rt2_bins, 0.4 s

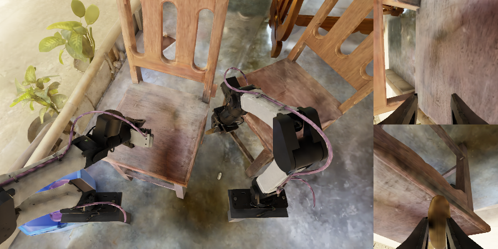R 266 -165 585, -1 37 -93, -89 -43 -16, 15. L 258 118 638, 63 -49 -60, -61 16 -77, 30. Camera -134 -44 1367, 47 -1 -88, -2 -100 0

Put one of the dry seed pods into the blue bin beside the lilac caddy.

0 140 168 115 130 135 147 225 122 96 106 149 97 86 170
